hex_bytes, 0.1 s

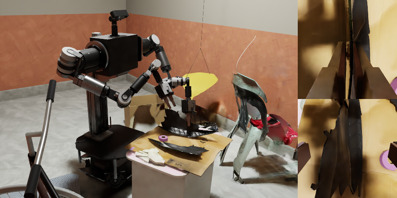R 158 703 1789, 45 82 -36, -46 -14 -88, 74. L 273 810 1724, 3 92 -39, -50 -33 -80, 6. Camera 902, 0 34 94, 100 0 0

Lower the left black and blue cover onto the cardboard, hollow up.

7E284180684180C7A50007FB7EA82F71D80A7D5FFF
